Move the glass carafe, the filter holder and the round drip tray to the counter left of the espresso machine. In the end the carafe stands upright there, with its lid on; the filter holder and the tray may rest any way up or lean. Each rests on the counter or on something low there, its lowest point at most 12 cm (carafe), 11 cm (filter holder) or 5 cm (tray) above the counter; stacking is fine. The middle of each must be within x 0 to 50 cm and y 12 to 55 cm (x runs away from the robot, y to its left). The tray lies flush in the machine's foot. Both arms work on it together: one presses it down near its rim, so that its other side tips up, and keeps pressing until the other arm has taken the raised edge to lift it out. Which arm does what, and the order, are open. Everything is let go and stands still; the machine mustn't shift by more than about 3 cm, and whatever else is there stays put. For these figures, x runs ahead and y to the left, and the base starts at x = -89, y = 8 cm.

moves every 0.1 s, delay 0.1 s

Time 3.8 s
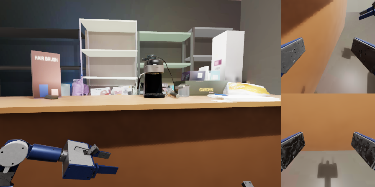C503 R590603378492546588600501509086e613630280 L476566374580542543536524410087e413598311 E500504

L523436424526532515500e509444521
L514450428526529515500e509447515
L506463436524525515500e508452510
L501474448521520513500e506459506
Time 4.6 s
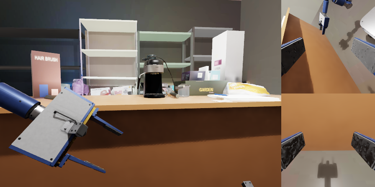C503 R590603378492546588600501509086e613631280 L483537331581556519466571438087e418565321 E500504

hold
hold
hold
hold
R500494500500500500473 L500494501500500500460
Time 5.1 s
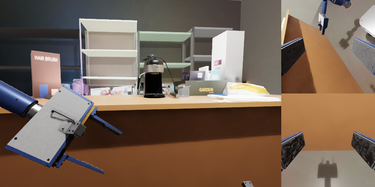C503 R590603378492546588600501509086e613630280 L483538331581556519465571439087e418564321 E500504

R500488499500500500473 L500488502500500500460
R500486499500500500490 L499485502501500500476
R500486498 L499484502501500500489
R500486498 L500485503501500501494
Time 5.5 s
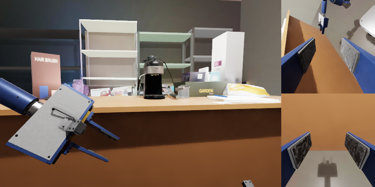C503 R588605378492547588600500509060e610632281 L480539332581556518464571439045e416565322 E500504

R500485499 L500485503
R500485499 L499485502
R500491499 L499491501
R501492499 L500490502501500500500
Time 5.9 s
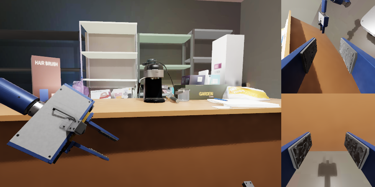C504 R590605376493547588600500508060e612632279 L482539332580557518463571440041e417565321 E500504

R501489499499500500500 L500487503
R500486499e505482503 L500485502501500500500
R499485499 L499485502
R500485498 L499485503501501501500
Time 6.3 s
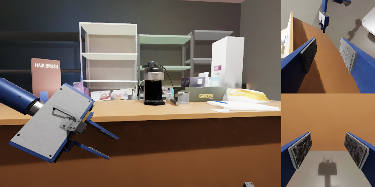C503 R590606375492548588600501508060e614632278 L482539331580556519464572441041e418565320 E500504

R500486498499500500500 L500485503
R500486499 L500485502501500500500
R500491499 L500491501
R500491499 L499491502
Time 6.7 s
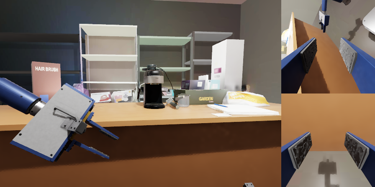C503 R591606373493549587600500508060e614631277 L482538332580557519462573442041e417564319 E500504

R500488499 L499487503501500501500
R500485499499500500500 L500485502
R500486498 L500485502
R500486498 L499485503501500500500
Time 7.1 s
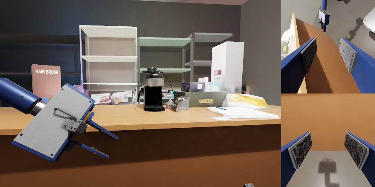C503 R587607375493549587600500508060e611632280 L479540335580557520462573443041e414565322 E500504

R500486499 L499485503
R501486499499500500500e506482500 L500485502
R500491499e507487501 L500490501
R500491499 L499490502501500501500
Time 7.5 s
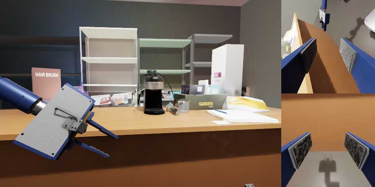C503 R590607374492550586600500509060e616631279 L482539334580557521463573443041e417564319 E500504

R500489499 L499488503
R500486498 L500485503
R500486498499499500500 L500485502501500500500
R500485499 L500485502
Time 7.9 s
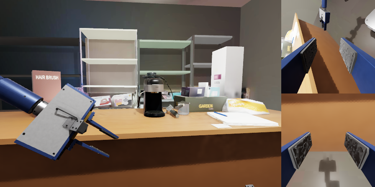C504 R590608373492550586600501509060e616632279 L481540336579557521461574445041e416565321 E500504

R500485499 L499485502501500501500
R500486499 L499485503
R500491499 L500490502
R500491499 L500491502501500500500
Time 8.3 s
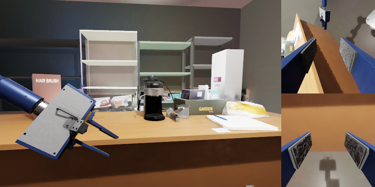C503 R587610374491551586599501510060e614633280 L478542338579558522461574445041e413567321 E500504

R500488499499500500500 L500488502
R501486499 L499485502
R500485498 L499484502501500500500
R500486498 L500485503
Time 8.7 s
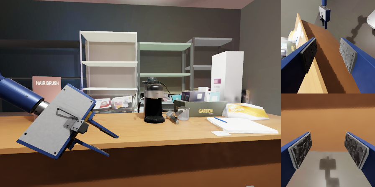C503 R589607373491551585600501510060e616630280 L480538338579558522461575446041e415563321 E500504

R500486499499500500500e506481501 L500485503501500501500
R500486499e506481501 L499485503
R500491499 L500490501
R500491499 L500491501501500500500
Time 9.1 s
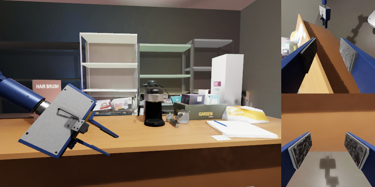C503 R589608374491552585600500510060e617630282 L479540341578558523460575447041e414564323 E500504

R500488499 L499488502
R500486499499500500500 L499485503501500501500
R500486498 L500484503
R500485498 L500484503
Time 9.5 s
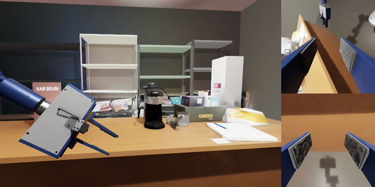C503 R589608371491553585600501510060e617630279 L479539339578558524460575448041e414564320 E500504

R501485499 L499485502501500500500
R500486499499500500500 L499485502
R500491499 L500491502
R500491499 L500491502501500500500
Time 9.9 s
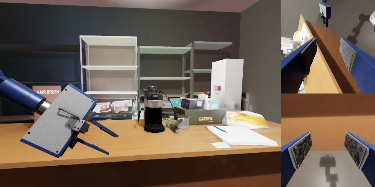C503 R592607373492554584600501510060e620628281 L482537343578558524459576449041e417562323 E500504

R500489499 L500488502
R500486499499500500500e507482500 L499485503501500501500
R500485498e507481500 L499485503
R500485498 L500485502
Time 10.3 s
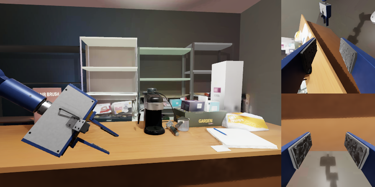C503 R589609369493554584600501508060e617630277 L479540342578558523458576451041e413564322 E500504

R500486499 L500485502501501500500
R500486499499499500500 L499485503
R500491499 L499490502
R501491499 L500490501501500501500
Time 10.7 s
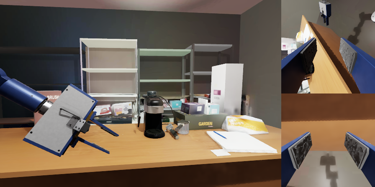C503 R589610371491555583599501511060e619629281 L479540344577558525458577451041e413564322 E500504

R500488499 L500488502
R500485499 L500485503
R500486498 L499485503
R500486498499500499500 L499485502501500500500
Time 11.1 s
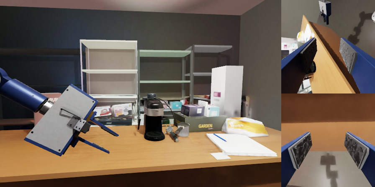C505 R591612369491555583599501510060e621631279 L480542343577559525457577452041e415566321 E500504

R500486499e505482503 L500485502
R500485499 L500485503501500501500
R500491499 L500491502
R500491499 L499490501e505491499
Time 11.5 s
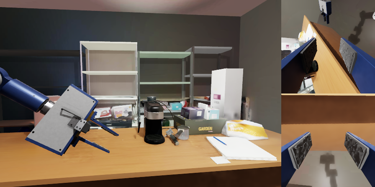C503 R590610368491556583599500511060e622628279 L479540343577559526457577453041e414564319 E500504

R500489499 L499488502501500500500e505489499
R500486499499500500500 L500485502
R500486499 L500485503
R500485498 L500485503501500501500
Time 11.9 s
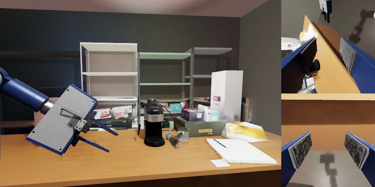C503 R588610368491557582599500511060e620628279 L478539345576559527456577454041e414563321 E500504

R500485498 L499485502
R500485499499500500500 L499484502
R500492499e506488502 L500490502
R501491499e506488501 L500491502501500500500
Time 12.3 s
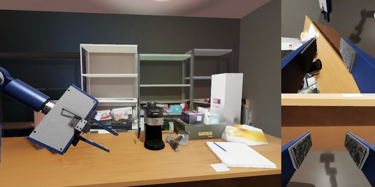C503 R590610369491557582599500511060e622627280 L479539347576559527456577455041e415563322 E500504

R500488499 L500488502
R500485499 L499485502501500500500
R500486499499500500500 L499485502
R500486498 L500485503501500501500
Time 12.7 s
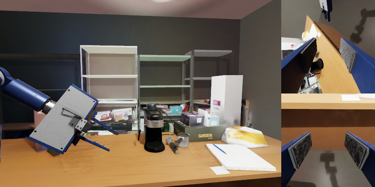C503 R590611366491558581599500511060e624627278 L479539345576559528456578456041e415564319 E500504

R500485498 L500485503
R500486499 L499485503501500500500
R500491500 L499490502
R500491499499500500500e505487500 L500491501
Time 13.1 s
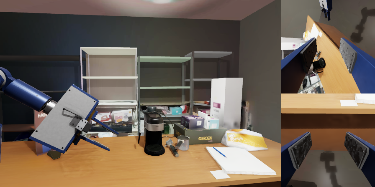C503 R589614364491558581599500511060e624630276 L478543345576558529456579457041e414566317 E500504

R500488498e506484499 L500488502501500501500
R501485499 L500485502
R500486499 L499484502
R500486498499499500500 L499485503501500500500
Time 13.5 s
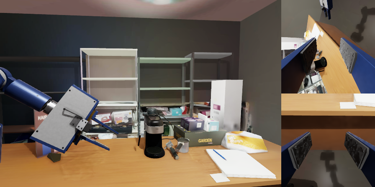C504 R588611365492559580599500510060e622626278 L476539349576559528455579458041e412563321 E500504

R500486498 L500485503
R500486499 L500485502501500501500
R500491500 L500490501
R500490499 L499490502
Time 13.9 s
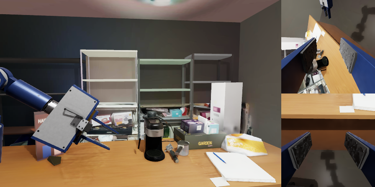C503 R592612367491559580599500511059e627626280 L480540351575559530454579459041e416564323 E500504

R500488498 L499488503
R500486499499500500500 L500485502501500500500
R500486499 L500485502
R500486499e506482500 L499485503501500501500
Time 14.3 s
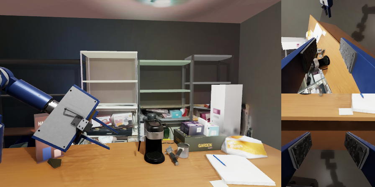C503 R592615364491560579599500511059e627629278 L480542351575559530454579460041e416566321 E500504

R500486498e506481499 L499485503
R500485498499500500500 L500484502501500500500
R500491499 L500491501
R500497500 L500497501
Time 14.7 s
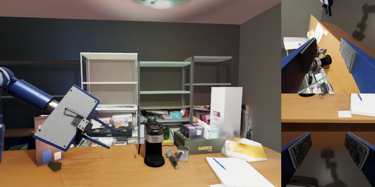C503 R586617365491561579599500511059e623630279 L474544353575559530453579461041e410568322 E500504

hold
hold
hold
E490689
E490689
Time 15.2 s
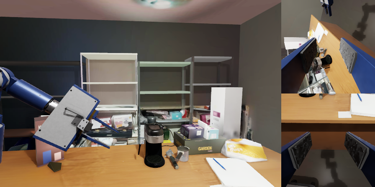C503 R586617365491561579599500511059e623630279 L474544353575559531453579461041e410568322 E500514

E496645
E499575
E499520
hold
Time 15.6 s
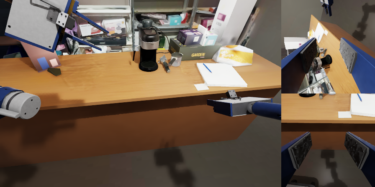C542 R582611361488561578599500515059e622624277 L471538344574559534455580459041e408561311 E498542

hold
B505500499
B510500499
B515501500
B518501500
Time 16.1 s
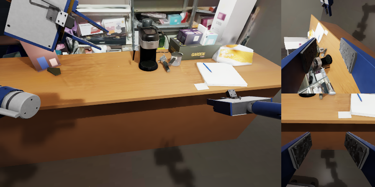C542 R582611362488561578599500515059e622624278 L471538345574559534455580459041e408561312 E498542

B519501500
B519501500
B519501500
B518502500
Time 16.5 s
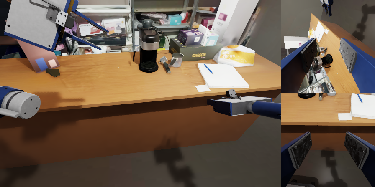C541 R584605366488561578599500515059e624618282 L472532349573559534455580459041e410556316 E498542

B518502500
B518502500
B519501500
B519501500
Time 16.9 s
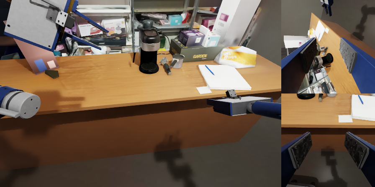C541 R585606360488561578599500515059e625619276 L474533343573559534455580459041e412557310 E498542

B519501500
B519502500
B519502500
B519502500
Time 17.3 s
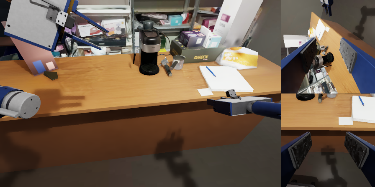C541 R582604365487561578599500516059e623617281 L471531347573559534455580459041e409554314 E498542

B519501500
B519501500
B519501500
B519502500
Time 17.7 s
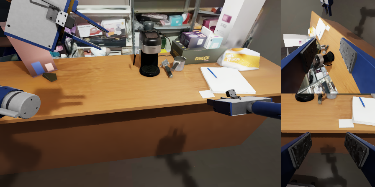C542 R588605361487561578599500516059e629618277 L477532344573559534455580459041e415556311 E498542

B519502500
B519502500
B519501500
B519501500
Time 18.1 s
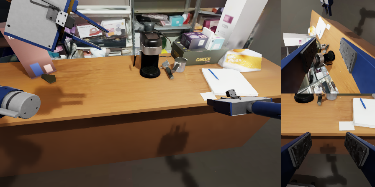C542 R586608361488561578599500515059e626621277 L475534344573559534455580459041e412558311 E498542

B519501500
B519502500
B519502500
B519502500
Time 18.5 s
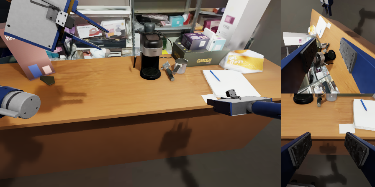C541 R585606362488561578599500515059e625619278 L473533345573559534455580459041e411556312 E498542

B519501500
B519501500
B518501500
B518502500
